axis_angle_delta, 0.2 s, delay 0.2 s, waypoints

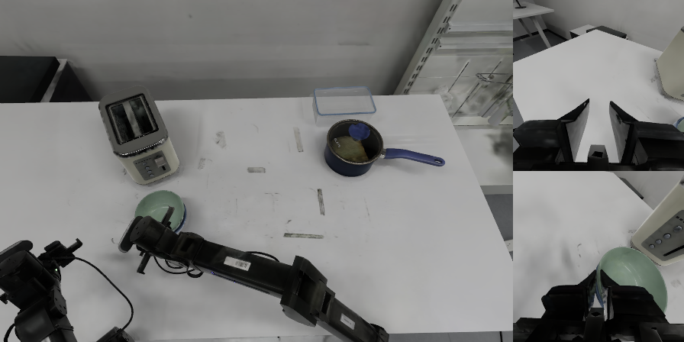R 278 267 77, 45 61 -66, 88 -41 22, 4. L 204 464 160, 61 55 -58, 67 -74 0, 34. Camera -1 -21 862, 51 -1 -86, -2 -100 0

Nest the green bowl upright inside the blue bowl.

right position: 0.0 0.0 0.0; rotation: -0.64 0.47 -0.61 0.1; gripper: 2.6
left position: 0.1 -0.1 0.0; rotation: -0.23 -0.60 -0.77 0.1; gripper: 3.6
